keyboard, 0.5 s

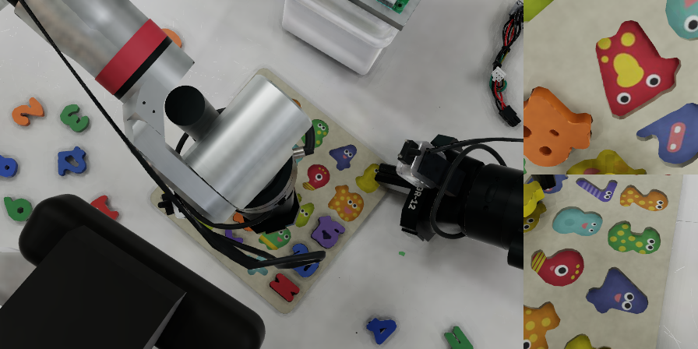R 158 807 144, -75 57 34, 42 0 91, 0. L 10 793 133, 13 99 5, -27 -2 96, 39. Camera 826, 0 98 18, 100 0 0

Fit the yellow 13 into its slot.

L> a1 f5 x11
